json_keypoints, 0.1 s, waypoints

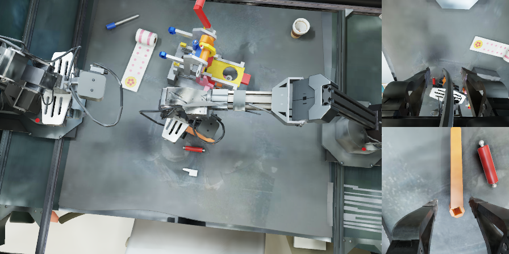R -27 43 26, -10 -24 -97, -92 39 0, 42. L -33 285 247, 1 -23 -97, 100 1 0, 48. Camera -196 22 919, 19 1 -98, 9 -100 1
{"right": {"points": [-14.0, 71.5, 141.8, 2.2, 31.0, 25.8, -55.4, 55.4, 26.1]}, "left": {"points": [-34.2, 312.6, 363.4, 0.3, 285.5, 246.7, -67.3, 284.5, 246.5]}}

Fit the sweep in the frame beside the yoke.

{"right": {"points": [-18.1, 67.1, 142.4, -1.9, 28.5, 25.7, -59.3, 52.6, 26.4]}, "left": {"points": [-36.1, 309.8, 363.1, -1.6, 283.2, 246.2, -69.5, 282.5, 246.1]}}
